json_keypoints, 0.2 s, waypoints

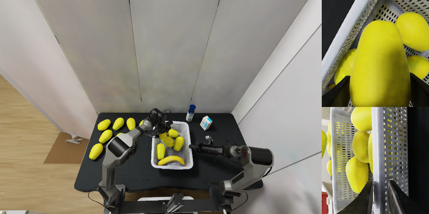R 260 -166 104, 38 77 -52, -3 -55 -83, 14. L 324 29 171, 7 -12 -99, 54 -83 14, 64. Camera -125 70 977, 64 -3 -76, -2 -100 3
{"right": {"points": [215.0, -258.1, 166.3, 260.8, -156.9, 117.8, 259.6, -175.8, 89.3]}, "left": {"points": [315.3, 43.4, 289.8, 346.4, -6.2, 177.0, 301.5, 63.4, 165.0]}}

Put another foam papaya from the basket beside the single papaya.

{"right": {"points": [214.8, -258.8, 165.4, 260.7, -160.6, 112.3, 259.5, -174.8, 91.1]}, "left": {"points": [314.7, 45.6, 291.6, 340.8, 3.1, 177.7, 305.7, 57.5, 168.1]}}
